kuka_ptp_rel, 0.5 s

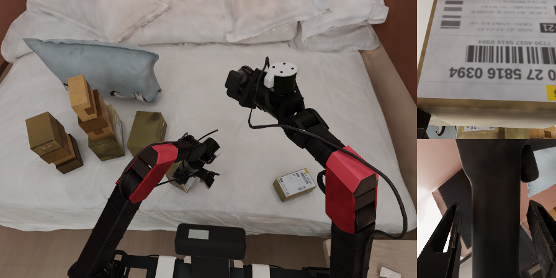R joints 29 119 -113 7 3 123, 507 -48 431, 81 51 -27, -50 37 -79, 44. L joints -38 138 -99 53 24 76, 350 137 97, 18 34 -92, -90 43 -2, 82. Camera 3 -6 919, 52 6 -85, 8 -100 -2

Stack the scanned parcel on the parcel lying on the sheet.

R: GRIP(0.0)
L: PTP_REL {A1 2.97, A2 -3.39, A3 0.69, A4 -8.54, A5 -9.60, A6 -8.04}
L: GRIP(41.4)
